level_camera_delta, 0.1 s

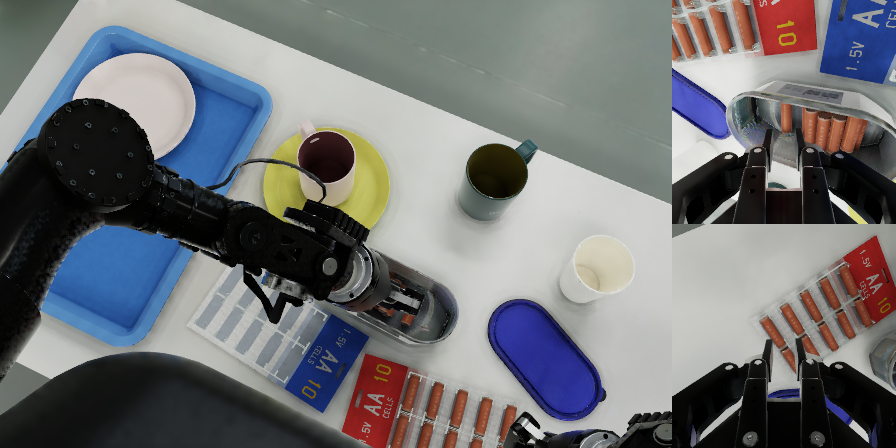R 213 902 11, -30 95 3, -63 -22 75, 24. L 78 928 216, 43 90 1, -81 39 44, 23. Camera 1000, 0 95 33, 100 0 0

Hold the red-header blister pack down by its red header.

R500500500500500500501 L494485491480473499499
